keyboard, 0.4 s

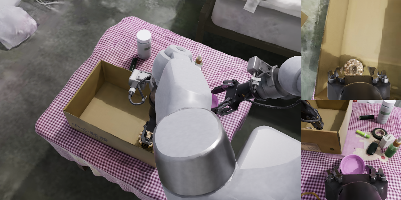R 179 827 483, -61 77 18, 29 1 96, 68. L -8 841 369, -21 97 -15, 29 21 93, 71. Camera 869, 0 86 51, 100 0 0

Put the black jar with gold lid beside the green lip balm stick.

R> a1 r6 w2 x14
